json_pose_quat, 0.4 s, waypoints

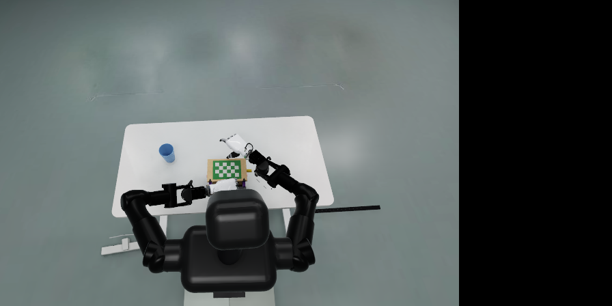R 533 18 168, 2 75 -66, 81 37 45, 84, tips -45 103 189, -38 199 198, -49 123 148, -68 130 138, -88 137 128. L 321 -26 108, 4 -34 -94, 3 -94 34, 62, tips 35 98 189, 37 193 199, 43 125 148, 65 130 140, 85 134 133. Camera -90 -7 1309, 47 0 -88, -1 -100 0
{"right": {"position": [0.533, 0.018, 0.168], "rotation": [0.180, -0.421, -0.807, -0.374], "gripper": 0.084, "thumb": [-0.045, 0.103, 0.189], "index": [-0.038, 0.199, 0.198], "middle": [-0.049, 0.123, 0.148], "ring": [-0.068, 0.130, 0.138], "little": [-0.088, 0.137, 0.128]}, "left": {"position": [0.321, -0.026, 0.108], "rotation": [0.172, 0.985, 0.017, 0.019], "gripper": 0.062, "thumb": [0.035, 0.098, 0.189], "index": [0.037, 0.193, 0.199], "middle": [0.043, 0.125, 0.148], "ring": [0.065, 0.130, 0.140], "little": [0.085, 0.134, 0.133]}}

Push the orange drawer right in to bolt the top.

{"right": {"position": [0.534, 0.018, 0.168], "rotation": [0.186, -0.420, -0.808, -0.370], "gripper": 0.088, "thumb": [-0.045, 0.104, 0.189]}, "left": {"position": [0.335, -0.027, 0.111], "rotation": [0.173, 0.984, 0.016, 0.024], "gripper": 0.060, "thumb": [0.035, 0.097, 0.188]}}
